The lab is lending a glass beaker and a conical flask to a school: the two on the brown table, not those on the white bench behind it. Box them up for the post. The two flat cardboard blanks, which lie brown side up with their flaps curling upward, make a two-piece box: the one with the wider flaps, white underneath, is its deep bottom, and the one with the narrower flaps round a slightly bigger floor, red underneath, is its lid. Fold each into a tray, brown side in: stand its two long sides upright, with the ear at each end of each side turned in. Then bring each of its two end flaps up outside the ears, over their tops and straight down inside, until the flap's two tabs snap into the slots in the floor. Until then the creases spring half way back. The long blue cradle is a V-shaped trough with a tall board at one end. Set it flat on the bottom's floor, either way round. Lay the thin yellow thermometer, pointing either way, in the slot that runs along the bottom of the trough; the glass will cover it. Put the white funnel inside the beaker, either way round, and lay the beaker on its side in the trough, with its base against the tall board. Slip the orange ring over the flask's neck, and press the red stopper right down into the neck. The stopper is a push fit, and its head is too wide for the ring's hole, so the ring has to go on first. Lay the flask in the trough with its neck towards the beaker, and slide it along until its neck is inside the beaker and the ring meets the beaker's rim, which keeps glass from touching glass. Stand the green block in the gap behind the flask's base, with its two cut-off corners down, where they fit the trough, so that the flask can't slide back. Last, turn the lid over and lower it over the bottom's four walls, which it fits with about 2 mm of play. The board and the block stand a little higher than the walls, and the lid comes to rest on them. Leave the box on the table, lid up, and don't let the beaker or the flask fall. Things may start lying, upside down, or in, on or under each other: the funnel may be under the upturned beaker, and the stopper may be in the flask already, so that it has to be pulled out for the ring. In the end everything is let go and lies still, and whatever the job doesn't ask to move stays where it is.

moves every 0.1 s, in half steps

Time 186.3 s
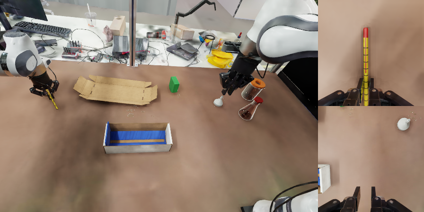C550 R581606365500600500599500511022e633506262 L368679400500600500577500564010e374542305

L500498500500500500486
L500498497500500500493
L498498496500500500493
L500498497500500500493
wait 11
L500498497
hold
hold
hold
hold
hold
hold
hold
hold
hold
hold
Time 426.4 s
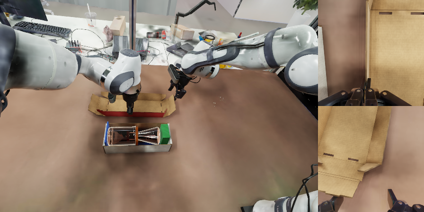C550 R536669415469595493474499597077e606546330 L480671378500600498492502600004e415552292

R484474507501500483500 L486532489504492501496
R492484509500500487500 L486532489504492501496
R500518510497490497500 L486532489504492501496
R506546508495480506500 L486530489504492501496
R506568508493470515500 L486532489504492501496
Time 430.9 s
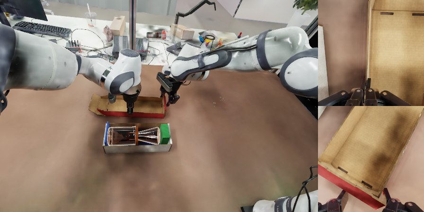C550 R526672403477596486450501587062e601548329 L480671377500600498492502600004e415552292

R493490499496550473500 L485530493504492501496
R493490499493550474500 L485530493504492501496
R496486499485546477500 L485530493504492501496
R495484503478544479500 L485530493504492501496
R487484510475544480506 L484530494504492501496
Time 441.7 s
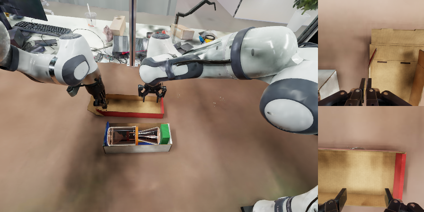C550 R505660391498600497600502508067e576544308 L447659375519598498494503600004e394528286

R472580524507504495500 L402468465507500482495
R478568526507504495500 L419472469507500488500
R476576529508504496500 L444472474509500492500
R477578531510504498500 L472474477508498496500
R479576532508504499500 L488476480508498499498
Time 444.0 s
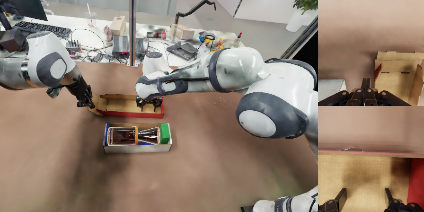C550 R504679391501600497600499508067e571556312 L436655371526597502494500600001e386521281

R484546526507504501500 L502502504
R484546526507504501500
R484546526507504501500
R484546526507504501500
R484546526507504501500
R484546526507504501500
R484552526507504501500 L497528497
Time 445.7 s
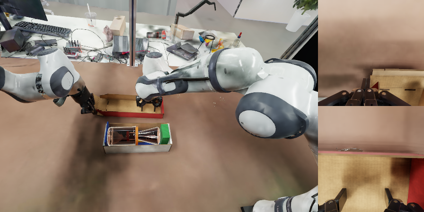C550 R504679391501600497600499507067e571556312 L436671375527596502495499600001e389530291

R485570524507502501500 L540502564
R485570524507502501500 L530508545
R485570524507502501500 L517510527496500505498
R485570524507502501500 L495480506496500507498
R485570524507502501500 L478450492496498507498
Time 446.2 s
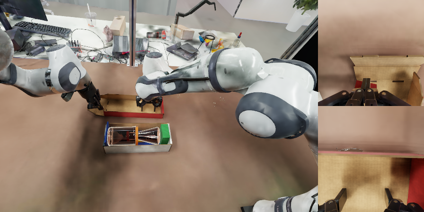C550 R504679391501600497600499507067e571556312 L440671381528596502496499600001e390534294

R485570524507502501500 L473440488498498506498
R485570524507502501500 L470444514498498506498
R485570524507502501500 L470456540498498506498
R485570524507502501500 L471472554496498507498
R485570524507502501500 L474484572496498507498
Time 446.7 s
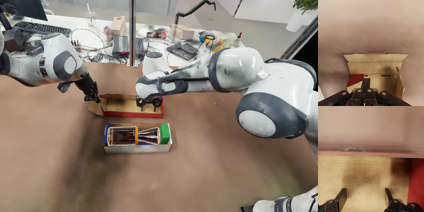C550 R504679391501600497600499507068e571556312 L437663388529596502496499600001e389533294

R485570524507502501500 L478496586496498507498
R485570524507502501500 L481506596496498507498
R485570524507502501500 L481512601496498507498
R485570524507502501500 L482512607496498507498
R485570524507502501500 L483512608496498507498
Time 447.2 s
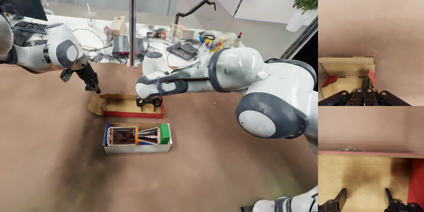C550 R504679391501600497600499507068e571556312 L434662404529596502497499600001e389541301

R485570524507502501500 L487538572496498507498
R485570524507502501500 L492566535496498507498
R485570524507502501500 L495576506496498507498
R485570524507502501500 L498556496498498506498
R485570524507502501500 L500528503501498506498
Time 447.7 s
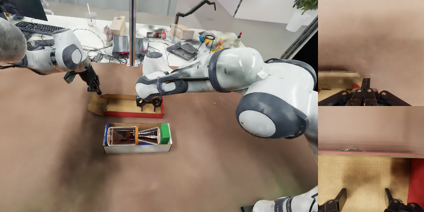C550 R504679391501600497600499507068e571556312 L432672408528596499497502600001e389550307

R485570524507502501500 L510504485
R485570524507502501500 L518494460
R485570524507502501500 L533492447
R485570524507502501500 L544492435
R485570524507502501500 L533486444502496504498
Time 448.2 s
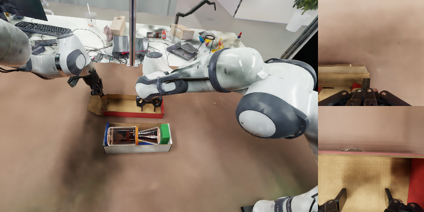C550 R504679391501600497600499507068e571556312 L438674404527596500498501600001e391550306

R485570524507502501500 L514484457502494504498
R485570524507502501500 L488454474500494503498
R485570524507502501500 L470430486499494504498
R485570524507502501500 L465420489499494504498
R485570524507502501500 L468424466498496509498
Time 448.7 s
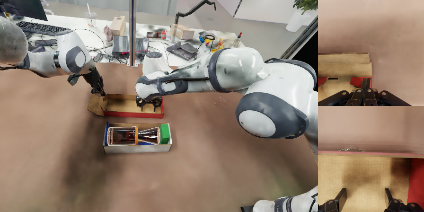C550 R504679391501600497600499507068e571556312 L439667404528596502497499600001e392546303

R485570524507502501500 L473438444495496512498
R485570524507502501500 L479454431496496515498
R485570524507502501500 L480468437496496515498
R485570524507502501500 L480472442496496515498
R485570524507502501500 L478474448497496516498
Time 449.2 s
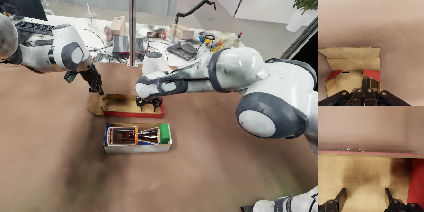C550 R504679391501600497600499507068e571556312 L439661399525597501497499600001e391539298

R485570524507502501500 L476476451499496514498
R485570524507502501500 L476476454499496514498
R485570524507502501500 L477476455497496513498
R485570524507502501500 L478476458500496513498
R485570524507502501500 L478476458500496513498
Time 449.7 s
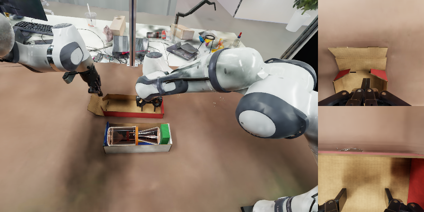C550 R504679391501600497600499507068e571556312 L439659395522598501497500600001e392536296

R485570524507502501500 L478478464498496512498
R485570524507502501500 L479480469500496510498
R485570524507502501500 L478484474500496510498
R485570524507502501500 L478486477500496510498
R485570524507502501500 L479488478500496510498
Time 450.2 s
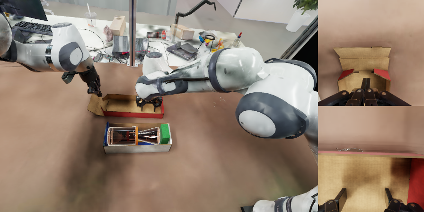C550 R504679391501600497600499507068e571556312 L438658393520598501497500600001e392534294

R485570524507502501500 L481486479498496509498
R485570524507502501500 L485486480499496507498
R485570524507502501500 L490488484
R485570524507502501500 L493494489
R485570524507502501500 L497498495
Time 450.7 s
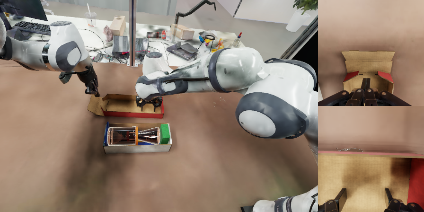C550 R504679391501600497600499507068e571556312 L436656390517599501495500600001e392532291

R485570524507502501500
R485570524507502501500 L500504503
R485570524507502501500 L502504504
R485570524507502501500 L502504504
R485570524507502501500 L502504504
R485570524507502501500 L502504504
R485570524507502501500 L502504504
R485570524507502501500 L502504504
R485570524507502501500 L502504504
R485570524507502501500 L503504505
R485570524507502501500 L503504505
R485570524507502501500 L503502505
R485570524507502501500 L503502505
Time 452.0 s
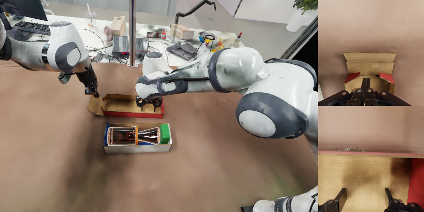C550 R504679391501600497600499507068e571556312 L435656390517599500495500600001e392532291

R485570524507502501500 L503500505
R485570524507502501500 L503500505
R485570524507502501500 L502500504
R485570524507502501500
R485570524507502501500
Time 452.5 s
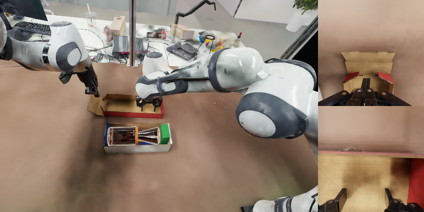C550 R504679391501600497600499507068e571556312 L436657390517599501495500600001e392532292

R485570524507502501500
R485570524507502501500
R485570524507502501500 L493500499504516498498
R485570524507502501500 L486504499508530496498
R485570524507502501500 L480506499511542496498
R485570524507502501500 L476508498512546495498
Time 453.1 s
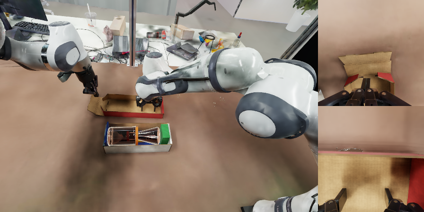C550 R504679391501600497600499507068e571556312 L434657391518598500509498600001e391532292

R485570524507502501500 L473508495515548494498
R485570524507502501500 L475508492518550494498
R485570524507502501500 L475508490518550494498
R485570524507502501500 L476506488518550494498
R485570524507502501500 L476502485518550494498
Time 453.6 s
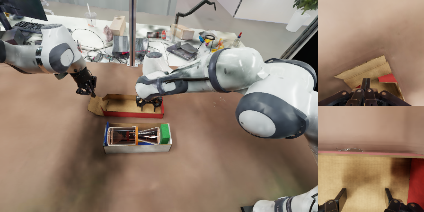C550 R504679391501600497600499507068e571556312 L430660392521598502539490592001e387532294

R485570524507502501500 L474500484518550494498
R485570524507502501500 L476498482518550494498
R485570524507502501500 L476496482516550493498
R485570524507502501500 L475494480516550493498
R485570524507502501500 L475492480518550494498
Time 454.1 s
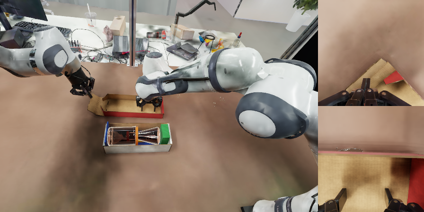C550 R504679391501600497600499507068e571556312 L425662393525597502565482573001e382532296

R485570524507502501500 L475492480519548493498
R485570524507502501500 L477492481519548493498
R485570524507502501500 L478494479516548493498
R485570524507502501500 L475494480516548493498
R485570524507502501500 L477494481518550494498
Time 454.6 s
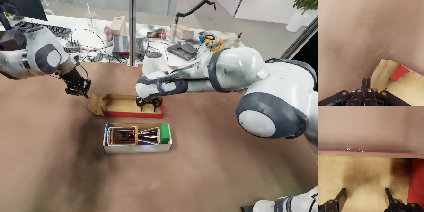C550 R504679391501600497600499507068e571556312 L421662392529596502584474548001e377532297

R485570524507502501500 L478496479518550494498
R485570524507502501500 L478498479518548494498
R485570524507502501500 L478498479516548493498
R485570524507502501500 L478500479516548493498
R485570524507502501500 L478502482516550493498
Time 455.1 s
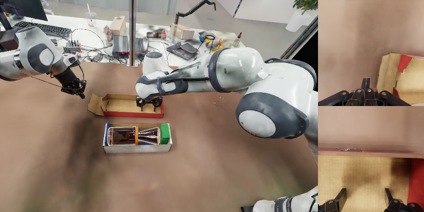C550 R504679391501600497600499507068e571556312 L416663392532595501593468517001e371532298

R485570524507502501500 L491526482514534493498
R485570524507502501500 L504550483508520494498
R485570524507502501500 L517572483504510493498
R485570524507502501500 L524584486504504493498
R485570524507502501500 L522564492504502493498
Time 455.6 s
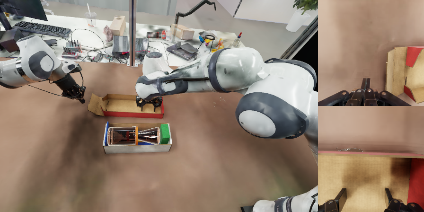C550 R504679391501600497600499507068e571556312 L416672390535594499594465505001e369536301

R485570524507502501500 L514538499505500494498
R485570524507502501500 L525514505505498491498
R485570524507502501500 L535498508506498487498
R485570524507502501500 L549496507506498484498
R485570524507502501500 L555498506504498483498
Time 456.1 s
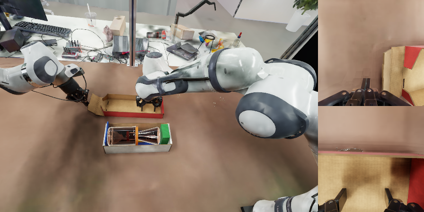C550 R504679391501600497600499507068e571556312 L421675390540591500591460504001e368539303

R485570524507502501500 L555504506504498483498
R485570524507502501500 L555506506504498483498
R485570524507502501500 L555504506504498485498
R485570524507502501500 L555500506504498485498
R485570524507502501500 L552494506505498491514e499512507
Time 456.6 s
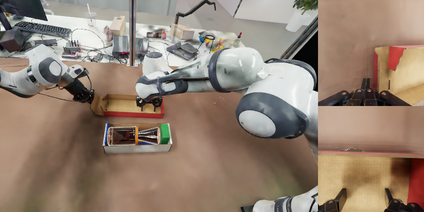C550 R504679391501600497600499507068e571556312 L430674390548588500588452504003e367541305

R485570524507502501500 L547492505505498494508
R485570524507502501500 L540492505504498495505
R485570524507502501500 L530496501
R485570524507502501500 L533490501501498498508
R485570524507502501500 L537486502502496501510
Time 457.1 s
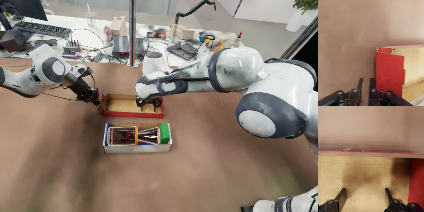C550 R504679391501600497600499507068e571556312 L435672391550586501586450503016e368542305

R485570524507502501500 L534488500502496501507
R485570524507502501500 L527492499
R485570524507502501500 L518496497
R485570524507502501500 L511498496
R485570524507502501500 L508498496
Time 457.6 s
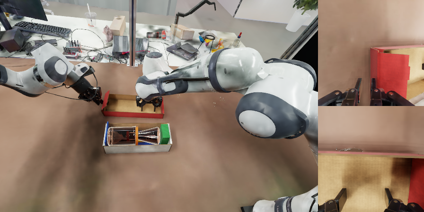C550 R504679391501600497600499507068e571556312 L438671391551586501586449503019e369542305

R485570524507502501500 L508498496
R485570524507502501500 L508498496
R485570524507502501500 L505500497
R485570524507502501500 L501500496
R485570524507502501500 L497500495
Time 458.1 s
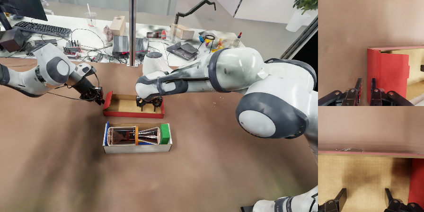C550 R504679391501600497600499507068e571556312 L440671391550586502586450504019e370542305

R485570524507502501500 L492502494
R485570524507502501500 L492502494
R485570524507502501500 L492500494
R485570524507502501500 L494500495
R485570524507502501500 L494498495
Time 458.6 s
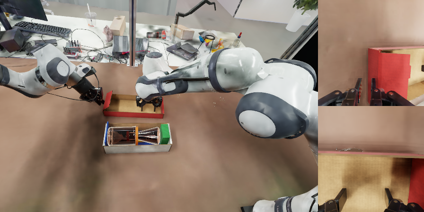C550 R504679391501600497600499507068e571556312 L439671391550587502587450504019e370542305

R485570524507502501500 L495498496
R485570524507502501500 L494496498
R485570524507502501500 L496496499
R485570524507502501500 L496498499
R485570524507502501500
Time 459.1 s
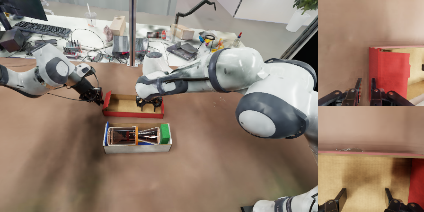C550 R504679391501600497600499507068e571556312 L439671391549587502587450504019e370541305

R485570524507502501500
R485570524507502501500
R485570524507502501500
R485570524507502501500
R485570524507502501500 L504488501499502494506
R485570524507502501500 L507476501500502490506
R485570524507502501500 L520470501499502489508
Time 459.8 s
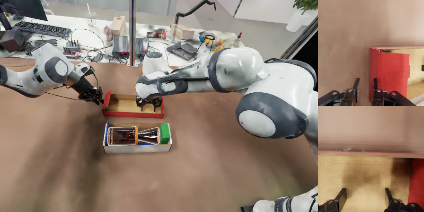C550 R504679391501600497600499507068e571556312 L438670391550587503586450505026e369541305

R485570524507502501500 L533468498499502489500
R485570524507502501500 L544478497498502499500
R485570524507502501500 L549486497498502509500
R485570524507502501500 L545496499498500524500
R485570524507502501500 L537502502497500539500
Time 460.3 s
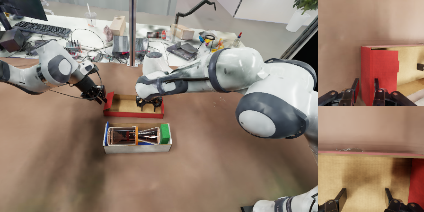C550 R504679391501600497600499507068e571556312 L443667390545589503589455503029e373539303

R485570524507502501500 L533504504496500546506
R485570524507502501500 L530506507495500547506
R485570524507502501500 L525514508496498549500
R485570524507502501500 L517520511496498549500
R485570524507502501500 L510528513497498547500
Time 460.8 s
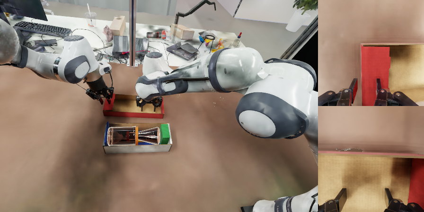C550 R504679391501600497600499507068e571556312 L446666389516599501599484504035e389539299

R485570524507502501500 L507536516497498544500
R485570524507502501500 L503546518499498530486
R485570524507502501500 L503550518499498517486
R485570524507502501500 L499552517498500509490
R485570524507502501500 L496544517
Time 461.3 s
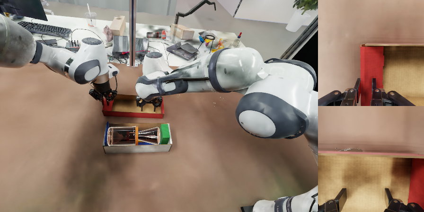C550 R504679391501600497600499507068e571556312 L445669389501600501600499505021e396542298

R485570524507502501500 L500540516
R485570524507502501500 L499542514
R487570523507502501500 L497544513497500503494
R487570523507502501500 L497546513497500503494
R487570523507502501500 L498542512
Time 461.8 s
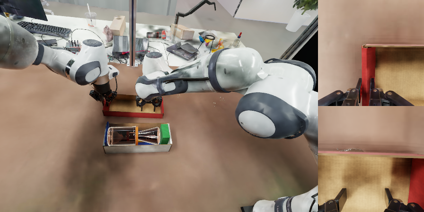C550 R503679391501600497600500507068e571556312 L445672390501600500600499505016e397543299

R488570524507502501500 L498536512
R488570524507502501500 L501530511
R488570524507502501500 L501528511
R488570524507502501500 L501528511
R488570524507502501500 L501528511
R489570522507502501500 L501526511
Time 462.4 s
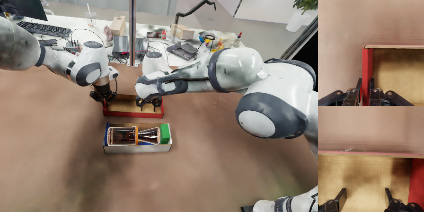C550 R503679391501600497600500507068e571556312 L445674390500600500600500505016e397545300

R489570522507502501500 L501520511
R489570522507502501500 L501512508
R489570522507504501500 L501506506
R489570522506504499500 L502500504
R489570522506504499500
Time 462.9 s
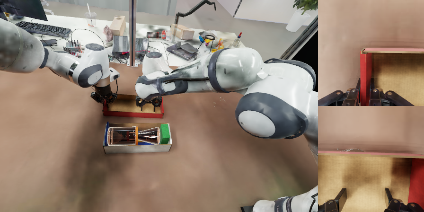C550 R503679391500600497600500507068e571556312 L445676391500600499600500505016e398547301

R489570522506502499500 L500496500
R489570522506502499500 L501496498
R491570521506502499500 L501496498
R491570521506502499500 L501496498
R491570521506502499500 L501496498
R491570521506502499500 L501496498
R491570521506502499500 L501496498
R491570521506502499500 L501498498
R491570521506502499500 L501498496
R491570521506502499500 L501498496
R491570521506502499500
R491570521506502499500
R491570521506502499500
R491570521506502499500 L500498497501500498484
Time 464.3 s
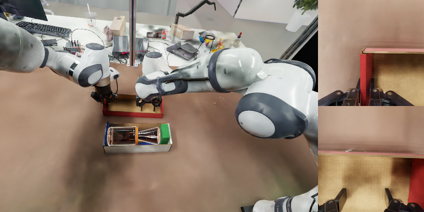C550 R503679391500600497600500507068e571556312 L445676391500600499600501505014e398547301

R491570521506502499500 L500498497501500498484
R491570521506502499500 L500498497501500498487
R491570521506502499500 L504498495501500498490
R491570521506502499500 L504498495501500498490
R491570521506502499500 L504498495501500498490
R491570521506502499500 L504498495
